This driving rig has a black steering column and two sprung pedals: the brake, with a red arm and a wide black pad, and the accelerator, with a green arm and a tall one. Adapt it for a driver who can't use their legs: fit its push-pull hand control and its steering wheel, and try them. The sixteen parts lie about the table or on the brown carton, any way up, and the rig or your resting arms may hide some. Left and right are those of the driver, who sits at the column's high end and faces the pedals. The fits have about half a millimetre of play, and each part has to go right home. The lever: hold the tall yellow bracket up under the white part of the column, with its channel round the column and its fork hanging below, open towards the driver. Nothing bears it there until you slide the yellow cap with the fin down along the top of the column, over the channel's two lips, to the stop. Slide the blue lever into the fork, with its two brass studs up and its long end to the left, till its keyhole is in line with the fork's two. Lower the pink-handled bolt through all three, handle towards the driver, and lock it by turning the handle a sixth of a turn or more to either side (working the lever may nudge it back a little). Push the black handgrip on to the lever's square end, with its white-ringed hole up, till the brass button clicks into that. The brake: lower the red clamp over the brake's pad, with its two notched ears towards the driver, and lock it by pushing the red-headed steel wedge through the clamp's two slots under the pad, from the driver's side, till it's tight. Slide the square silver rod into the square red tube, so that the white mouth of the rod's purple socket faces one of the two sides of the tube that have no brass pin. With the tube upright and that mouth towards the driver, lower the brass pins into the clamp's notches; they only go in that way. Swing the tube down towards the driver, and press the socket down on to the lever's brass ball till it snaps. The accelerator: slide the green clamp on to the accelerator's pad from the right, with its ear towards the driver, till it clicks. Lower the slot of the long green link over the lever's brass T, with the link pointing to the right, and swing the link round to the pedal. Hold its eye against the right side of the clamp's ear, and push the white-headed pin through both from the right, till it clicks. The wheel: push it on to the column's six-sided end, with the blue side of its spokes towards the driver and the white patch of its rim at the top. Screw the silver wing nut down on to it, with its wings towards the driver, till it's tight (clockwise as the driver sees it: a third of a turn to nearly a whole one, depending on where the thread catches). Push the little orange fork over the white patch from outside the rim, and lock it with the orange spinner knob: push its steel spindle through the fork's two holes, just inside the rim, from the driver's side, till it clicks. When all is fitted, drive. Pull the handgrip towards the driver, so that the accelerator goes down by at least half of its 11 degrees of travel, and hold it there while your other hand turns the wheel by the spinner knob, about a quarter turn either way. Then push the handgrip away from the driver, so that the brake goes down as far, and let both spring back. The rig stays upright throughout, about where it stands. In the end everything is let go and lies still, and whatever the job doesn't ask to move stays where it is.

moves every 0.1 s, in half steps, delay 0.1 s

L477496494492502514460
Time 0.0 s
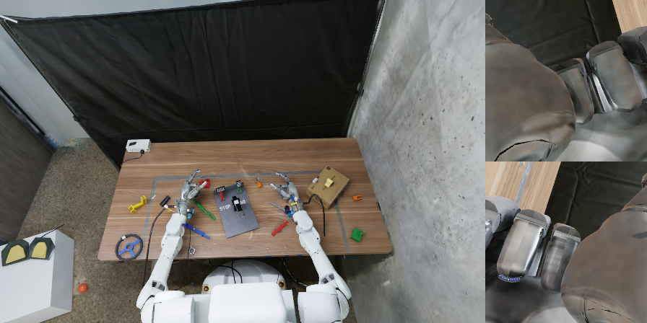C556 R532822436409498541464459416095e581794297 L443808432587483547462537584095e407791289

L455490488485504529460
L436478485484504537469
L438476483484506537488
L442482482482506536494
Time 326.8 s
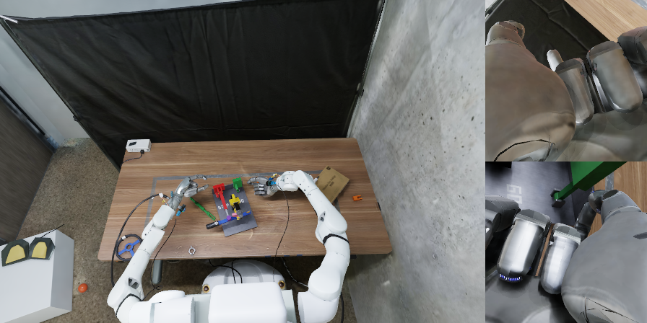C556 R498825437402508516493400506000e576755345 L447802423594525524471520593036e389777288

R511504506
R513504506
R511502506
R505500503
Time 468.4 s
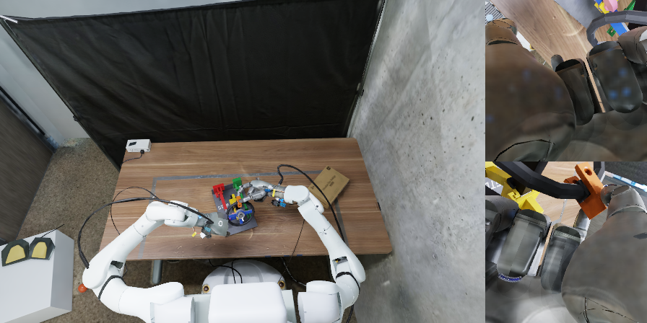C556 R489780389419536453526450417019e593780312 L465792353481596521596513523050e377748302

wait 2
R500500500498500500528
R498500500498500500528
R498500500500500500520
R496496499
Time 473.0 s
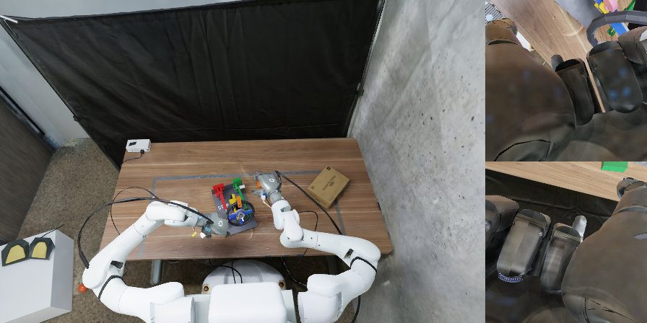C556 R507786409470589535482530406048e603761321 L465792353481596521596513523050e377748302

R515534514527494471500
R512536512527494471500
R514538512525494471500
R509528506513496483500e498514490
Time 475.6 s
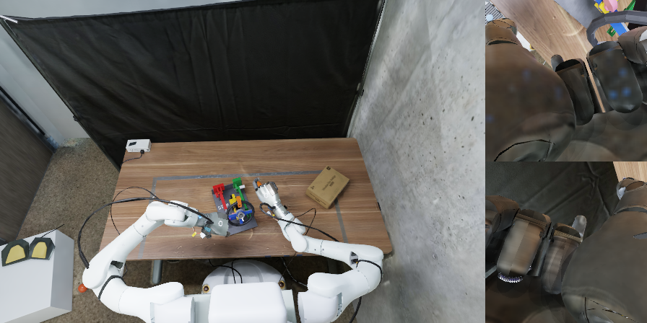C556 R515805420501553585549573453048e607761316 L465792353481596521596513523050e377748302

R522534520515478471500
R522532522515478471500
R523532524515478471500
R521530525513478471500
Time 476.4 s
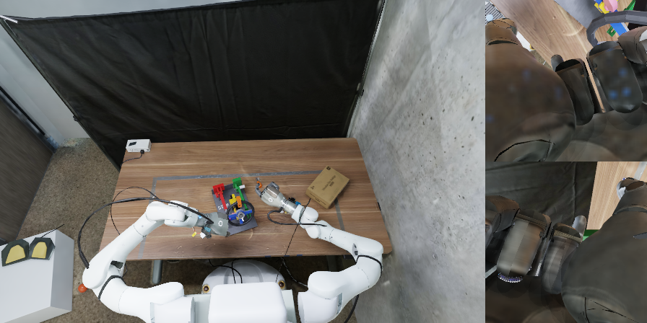C556 R521819426489537592585551489048e606757321 L465792353481596521596513523050e377748302

R516532523505476471500
R515532526502476469500
R517532525502476469500
R515530526502476469500
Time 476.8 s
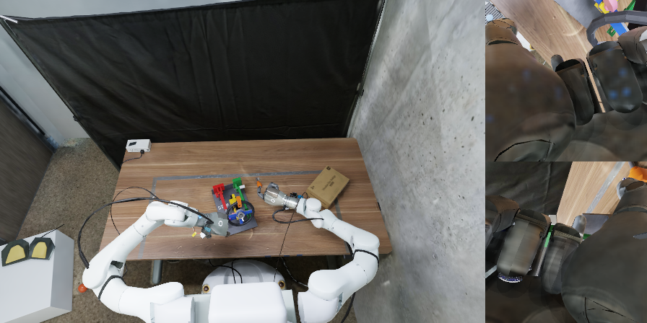C556 R523827429481538590594532507048e603755326 L465792353481596521596513523050e377748302

R511516518503488481500
R510510519501490486500
R508518513501486482500
R509520517501484482500
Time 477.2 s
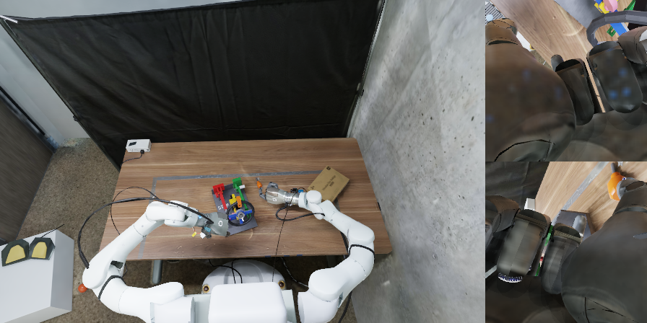C556 R525832432476541588597518518048e600753331 L465792353481596521596513523050e377748302

R506506513502492489500
R506506511502494491500
R505510507500492490500
R503512508500492490500
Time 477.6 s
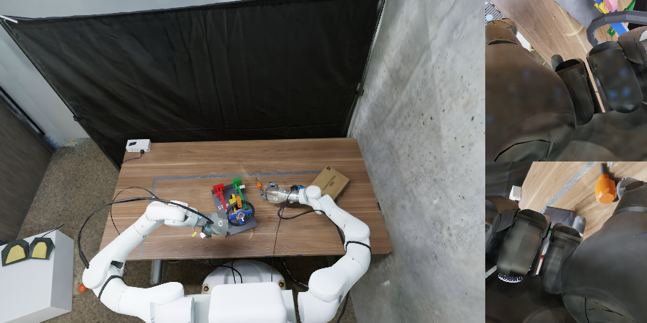C556 R526835433473543587596509525048e596752334 L465792353481596521596513523050e377748302

R504508509502492489500
R504510509502492489500
R504508509500492490500
R503502506499496496500
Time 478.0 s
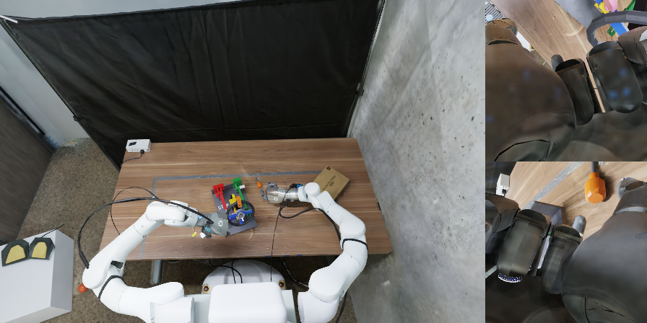C556 R527838435472544585595502531048e593752337 L465792353481596521596513523050e377748302

R503496504
R500496502
R500496502
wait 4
R477512508502500498496
R458522516
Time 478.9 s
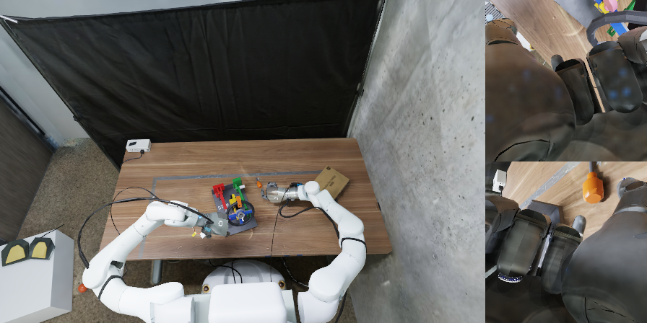C556 R527838435471545585595501532048e591752338 L465792353481596521596513523050e377748302

R451524511
R468524512
R479522518
R479518518
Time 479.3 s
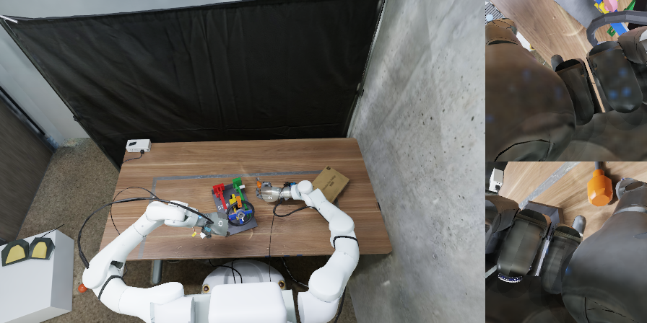C556 R519842438471544585595500532047e584756341 L465792353481596521596513523050e377748302

R482516515
R490512510
R493510507
R494508509
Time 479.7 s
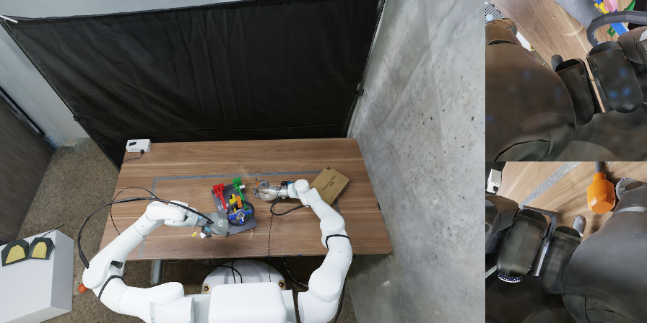C556 R517844441471544585595500532047e577759343 L465792353481596521596513523050e377748302

R492508512
R494508513
R496510511
R497506507
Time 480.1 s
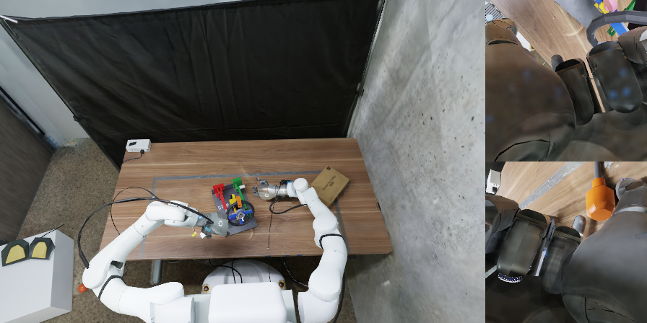C556 R516845444471544585595500532047e571761344 L465792353481596521596513523050e377748302

R498504500
hold
Re490500502
Re490500502
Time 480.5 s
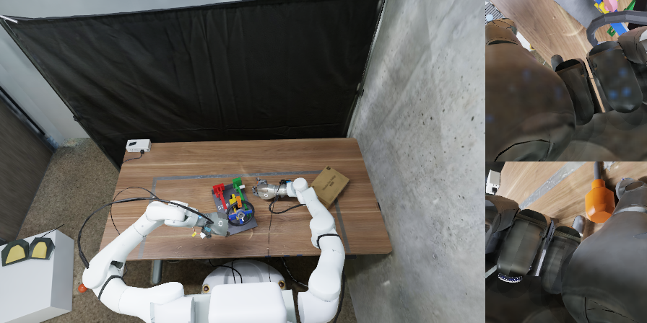C556 R515846444471544585595501532047e569761344 L465792353481596521596513523050e377748302

R502504500
hold
hold
hold
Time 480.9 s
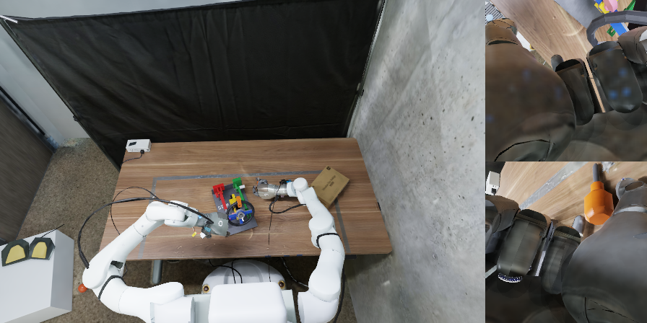C556 R516846444472544585595500532047e569761344 L465792353481596521596513523050e377748302

hold
hold
hold
hold
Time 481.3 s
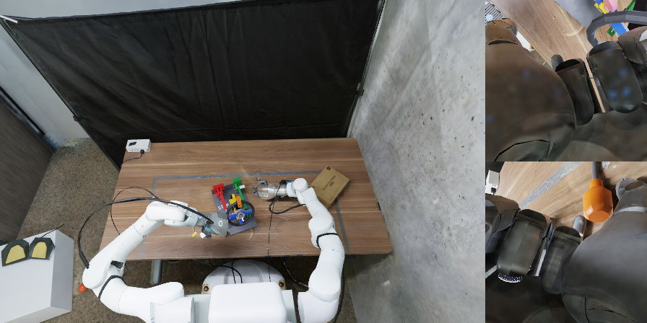C556 R516846444472545585595500532047e568761344 L465792353481596521596513523050e377748302

hold
hold
R500500500500500500460
R500500500500500500460
R500500500500500500481
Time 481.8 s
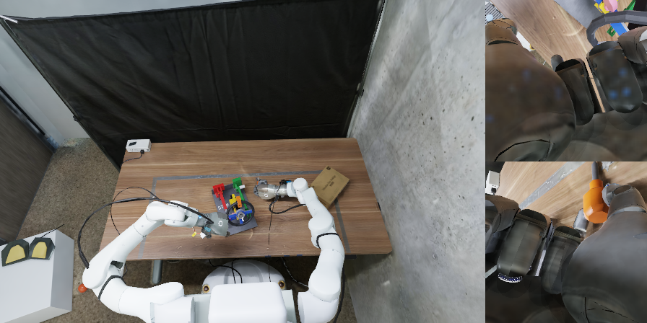C556 R516846444472545585595500532022e569761345 L465792353481596521596513523050e377747302

R500500500500500500481
R500500500500500500481
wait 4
R500468500 L486458513496492489500
R500438500 L472416525492484477500
R502400491497504507490 L453408545491476473500
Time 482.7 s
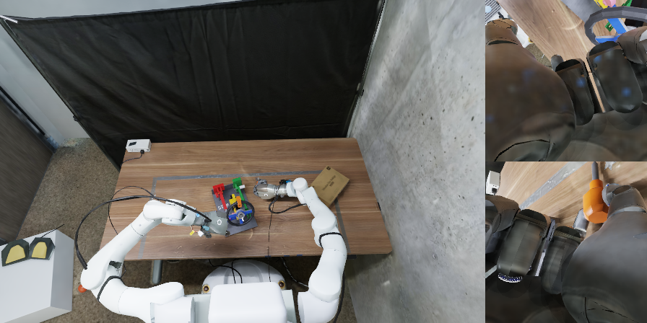C556 R516843444472545585595500531022e573758344 L465787353487597518596508525050e376746300

R496382478494508511490 L450420548489476474500
R495392472494508511490 L456450539490480477500e497504482
R493408473494506511490 L465472531492484481500e501524486
R495422474494508511490 L474484523490486479500
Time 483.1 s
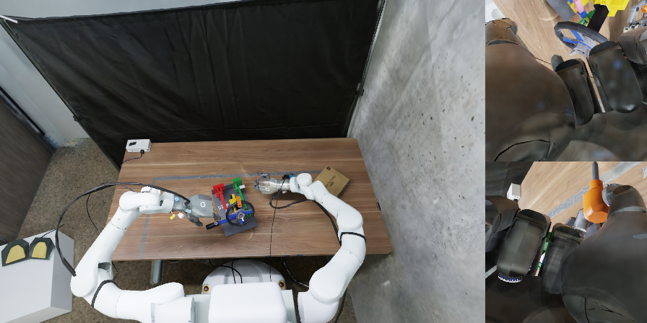C556 R516824440474547584596507526022e591744342 L457773361502599511592494538050e373740296

R499446484497506507490 L481492516493490485500
R499446484497506507490e528462487 L479500518494488487500
R500438480494508509490e533458482 L475506519493488485500e506534491
R502426477494508509490 L470508524490486481500e509544492
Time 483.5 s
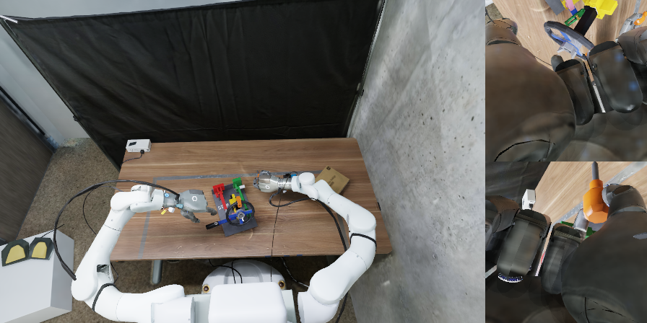C556 R515812436475549584597515520022e599737338 L453771365512599506588486546050e373743294

R501446484497504505490 L482506515493490485500
R499446482497504507490 L481520516494490487500
R500438480494508509490 L479530518493488483500
R502426475492510510490 L474542523490486479500
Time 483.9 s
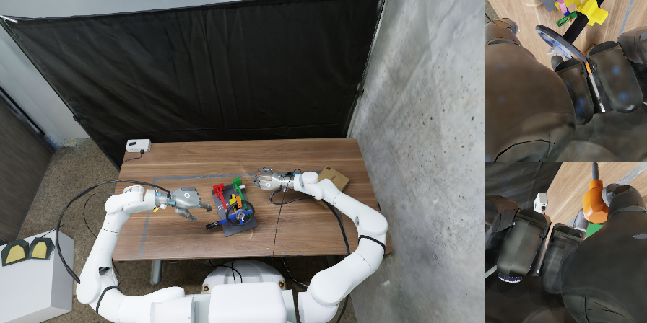C556 R515801432476551583597521515022e604732334 L449773369522597503582479553050e375750292

R499444484497506505490 L480530514494490487500e511536494
R499444482497504505490 L491516506495496495500
R501440473491504508490
R501426471492506510490
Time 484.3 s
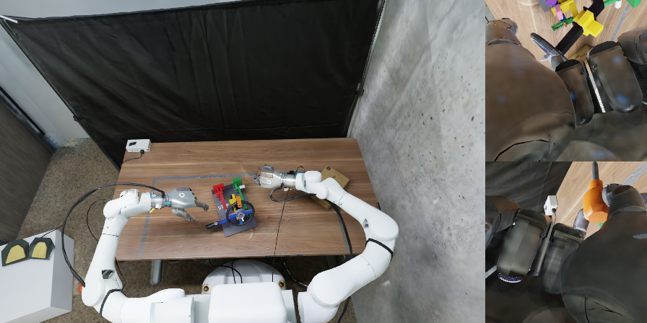C556 R515790428478554581596526509022e609727329 L446778371529596501578476558050e376755291

R501446482497504507490
R500448480497504505490
R503442473491506508490
R500424469492506510490
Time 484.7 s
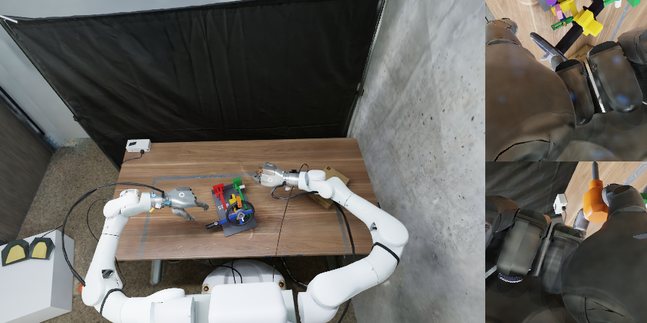C556 R515780423477557579595532504022e613724324 L446778371529596501578476558050e376755291

R501446482497504505490
R501452473494502503490
R501448461491502506490
R500434457491502508490
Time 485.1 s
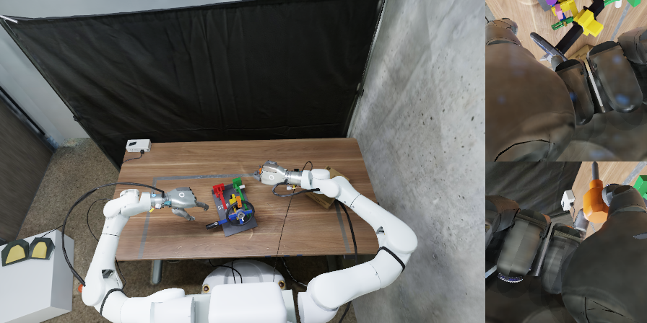C556 R515769417477561576593536499022e615720319 L446778371530596500578476558050e376755291

R501454471495502505490
R502458467494500503490
R503456453491498504490
R502444447491498504490
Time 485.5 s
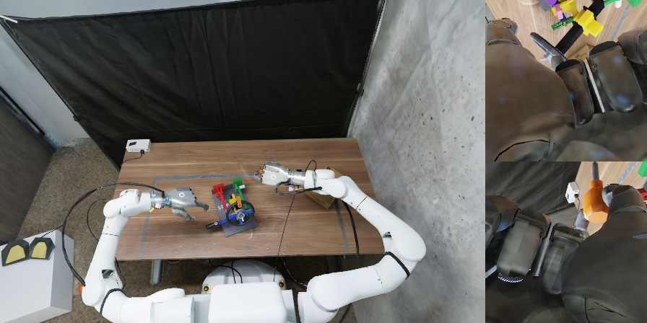C556 R515760409475565572592540497022e618718314 L446778371530596500578476558050e376755291

R502460465
R502460465498496500490
R502456453496494499490
R502444447495494497490
